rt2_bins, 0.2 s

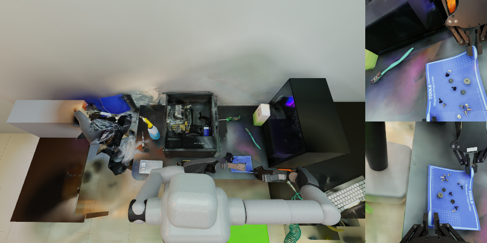R 218 -409 39, 18 71 -68, 96 2 28, 9. L 319 -286 40, 38 -64 -67, -88 -1 -48, 9. Camera 33 35 1282, 41 2 -91, 1 -100 -2

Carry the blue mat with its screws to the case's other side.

0 129 125 126 128 128 128 255 130 125 126 128 126 128 255
